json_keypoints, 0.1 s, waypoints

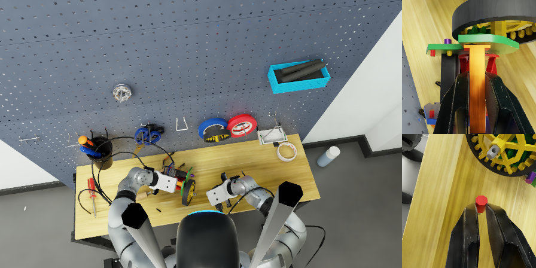R 262 -47 102, 10 57 -82, 88 33 34, 9. L 305 91 101, 9 -66 -75, -89 28 -35, 13. Camera 6 17 1128, 43 -3 -90, -4 -100 1
{"right": {"points": [249.9, -115.8, 200.3, 249.0, -52.2, 97.5, 274.5, -42.6, 107.3]}, "left": {"points": [294.5, 170.2, 190.3, 290.4, 95.4, 95.1, 319.7, 86.3, 106.6]}}

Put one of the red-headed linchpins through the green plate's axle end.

{"right": {"points": [243.0, -90.8, 203.6, 248.9, -6.2, 118.1, 268.0, -4.4, 123.6]}, "left": {"points": [295.4, 170.3, 190.3, 296.5, 93.4, 97.7, 314.3, 87.7, 104.8]}}
